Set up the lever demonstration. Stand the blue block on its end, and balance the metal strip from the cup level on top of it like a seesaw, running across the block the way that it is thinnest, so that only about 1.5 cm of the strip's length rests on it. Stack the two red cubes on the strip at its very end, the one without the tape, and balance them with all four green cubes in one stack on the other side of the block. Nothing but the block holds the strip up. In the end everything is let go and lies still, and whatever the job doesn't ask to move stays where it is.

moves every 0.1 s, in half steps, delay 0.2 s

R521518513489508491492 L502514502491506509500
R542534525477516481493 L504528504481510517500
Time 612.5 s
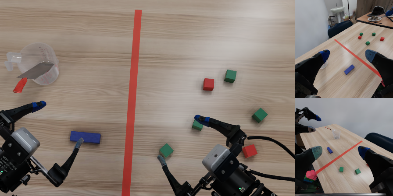C571 R514664287429518569569494572094e556635201 L462666295563526573572517433093e415639207

R552540535474518478489e536482526 L506530506479514521493
R552538535474518478492e542480533 L508528505479514521493
R550544529471516480488 L506530506479514523492e465502552
R550544529471518482492 L508528505479514523500e466500558
R552542531471518482489 L506530506482516525495
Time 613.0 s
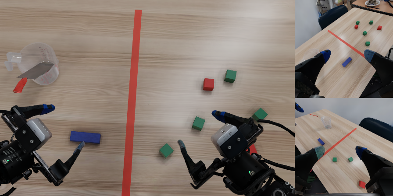C571 R525672294444542571578496563079e562633207 L463674295563548561563513424086e411641214

R550540531471518482492 L505530508482516525500
R550542533469518484489 L503532508482514527494
R550542533469518484492 L503534508484514527495
R531524520481510491495 L504532506484514527494e496508564
R508508505494502498500 L503534508484514527500e498508566
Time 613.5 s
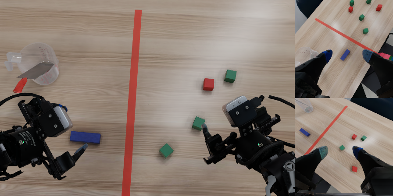C571 R537682301462565565586499551065e565635215 L465682295558569543551511415079e407643227

R500504496 L501534508486514529494
R498506496 L501534508486514529500
R498504496 L508532505486516527494
R498504496 L507532508488516529500
R498502498 L507534508488514529495e520504565
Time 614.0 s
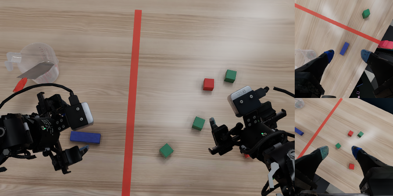C571 R541684304467571562588499547060e566636220 L466691296541588523534508406070e410647242

L507534508488514529500e520498567
L503534508490516533494
L505532508490516531500
L507532508492516531494
L503534508492514533500e536492556
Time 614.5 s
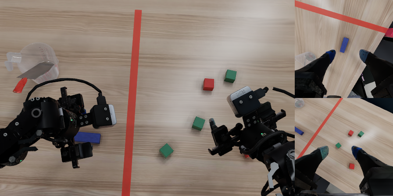C571 R541684304467572562588499547060e566636220 L467700296519598509519505402062e417650256

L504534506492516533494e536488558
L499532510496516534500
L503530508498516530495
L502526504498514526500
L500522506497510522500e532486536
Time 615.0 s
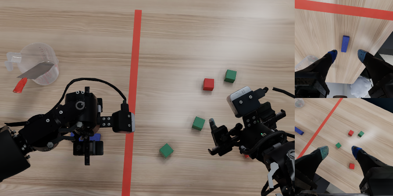C571 R541685304467572561588499547060e566636220 L468708297492600502503502400054e427650267

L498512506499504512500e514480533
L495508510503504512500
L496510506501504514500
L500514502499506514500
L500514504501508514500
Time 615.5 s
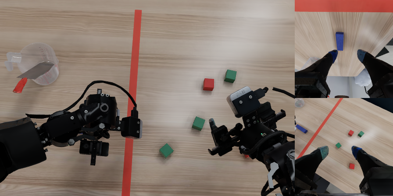C571 R541685304467572561588499547060e566636220 L468712298478598501495500400052e433648272

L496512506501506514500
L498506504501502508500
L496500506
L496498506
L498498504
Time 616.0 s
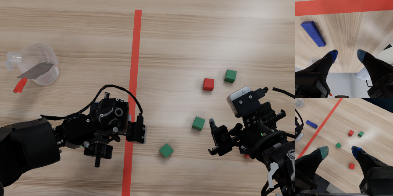C571 R541685304467572561588499547060e566636220 L469715297470595502490499400052e439649273

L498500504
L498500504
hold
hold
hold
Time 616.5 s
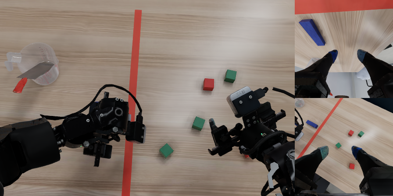C571 R541685304467572561588499547060e566636220 L468715298469595502490499400052e439649273

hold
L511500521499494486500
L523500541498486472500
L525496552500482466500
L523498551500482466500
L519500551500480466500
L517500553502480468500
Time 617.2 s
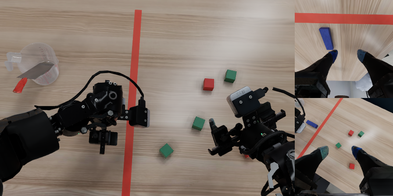C571 R541685304467572561588500547060e566636220 L474715305488599500498500400052e439647275

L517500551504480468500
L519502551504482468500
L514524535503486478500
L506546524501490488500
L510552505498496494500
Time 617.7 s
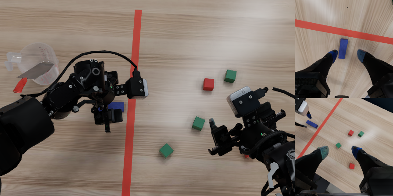C571 R541685304467572561588500547060e566636220 L480715316515599502512500401052e438645277

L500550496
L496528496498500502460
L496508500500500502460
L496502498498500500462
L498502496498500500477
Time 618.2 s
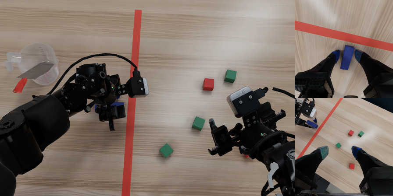C571 R541685304467572561588500547060e566636220 L482724320520598504516501401031e448644278

L500502496498500500477
L500502496500500500477
L495474482
L490446471500498500490
L485462453500494498490
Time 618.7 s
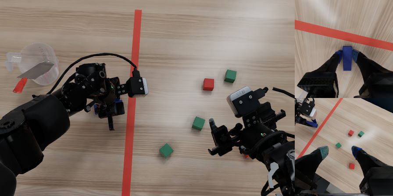C571 R541685304467572561588500547060e566636220 L482724320520598504516501401023e448644279

L490486443502494496490
L488506437500496496490
L487506455500496498490
L490506469
L492510474500496498490
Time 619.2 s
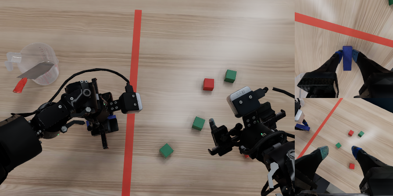C571 R541685304467572561588500547060e566636220 L478719307519598504520500402023e431649270

L491510479
L491512479500496500490
L495508484
L495506484
L493506486500498500490
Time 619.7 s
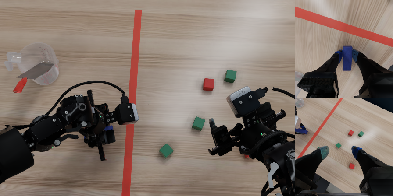C571 R541685304467572561588500547060e566636220 L476721302520598505523500403023e428650266

L493508486
L495508486
L495504490
L496502496
hold
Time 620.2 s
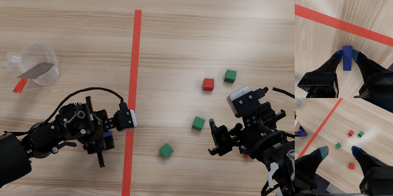C571 R541685304467572561588500547060e566636220 L476723298520598505524500403023e427651265

hold
hold
hold
hold
hold
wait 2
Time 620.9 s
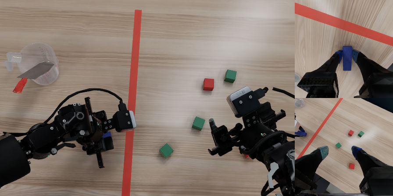C571 R541685304467572561588500547060e566636220 L475723298520598505524500403023e426651264

L502504500502500494490
L502510502501500488490
L498510500499500492514
L492506501500500500514
L496500500500500502512
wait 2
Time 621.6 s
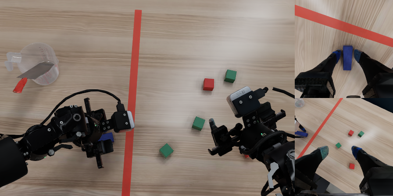C571 R541685304467572561588500547060e566636220 L476724298525597506524500403035e426651264

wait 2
L498500500497498514500
L498500498492498529500
L504498498490500535500
L502500500490500535500
L500500502490498535500
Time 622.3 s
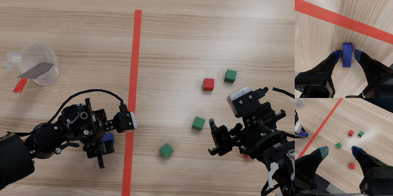C571 R541685304467572561588500547060e566636220 L474724297511599503525500403036e429652265

L500500502490498535500
L500500502490498537500
L498502500490498537500
L498502500495498522464
L498502502499498508464
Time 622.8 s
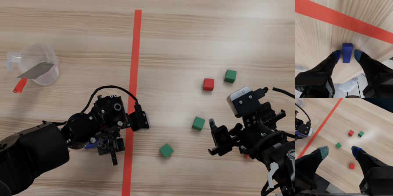C571 R541685304467572561588500547060e566636220 L474724297480598494525499403036e444651270

L498500502500500502477
L496500502500500502477
L498500502500500500477
L500476502505498486490
L500454502508496471490
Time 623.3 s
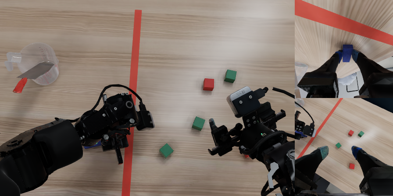C571 R541685304467572561588500547060e566636220 L474724298475596493526500403023e448650271

L502450506512496463490
L510456505512498463490
L512470505512496463490
L511480509512496463490
L507488510512496463490
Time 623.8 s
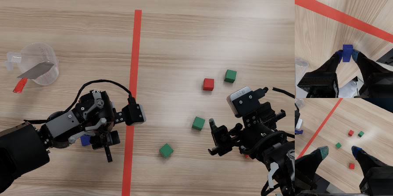C571 R541685304467572561588500547060e566636220 L474716299498600500529500404023e433651268

L505490510512496463490
L503492510512494465490
L503490510512494465490
L503490510514496465490
L503490510514496465490
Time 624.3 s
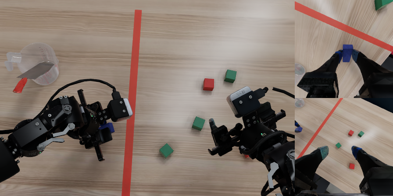C571 R541685304467572561588500547060e566636220 L476713301530595510533500406023e421650262

L503492510512496467490
L503492510512496467490
L499492510514494467490
L497494510512494467490
L497496510512496469490
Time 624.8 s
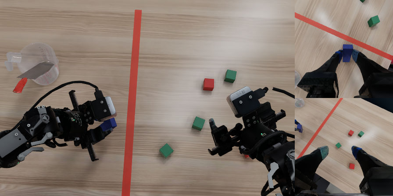C571 R541685304467572561588500547060e566636220 L478711304555581521536500407023e415648257

L497496512514494469490
L497496510514494467490
L497496510512494469490
L499494512512494469490
L505492512514496467490
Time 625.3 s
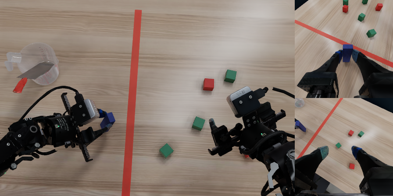C571 R541685304467572561588500547060e566636220 L479709306575558533540501408023e413649253

L502504506514496469490
L500514504512496471490
L502516502507496480490
L500510506503496492490
L500500504
